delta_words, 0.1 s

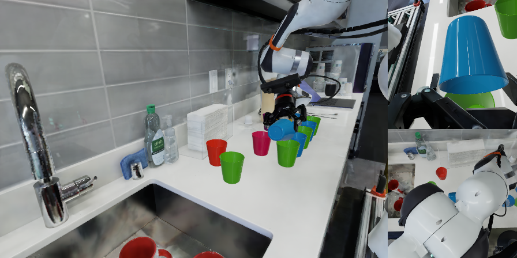R 293 250 685, -32 53 -78, -77 33 54, 78. Camera 375, -1 31 95, 100 4 0

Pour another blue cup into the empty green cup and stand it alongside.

R left 8 up 10 near 40 tipaway 19 cw 1 tipright 18 close 41
